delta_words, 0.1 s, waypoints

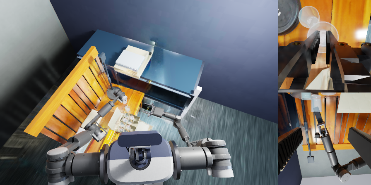R 40 1324 605, -94 5 33, -34 -1 -94, 72. L -148 1365 708, 9 95 29, 95 1 -31, 11. Camera 1479, 0 86 50, 100 0 0

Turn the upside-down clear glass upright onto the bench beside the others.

R right 0 tipaway 0 open 2 L right 2 up 1 tipaway 0 open 9
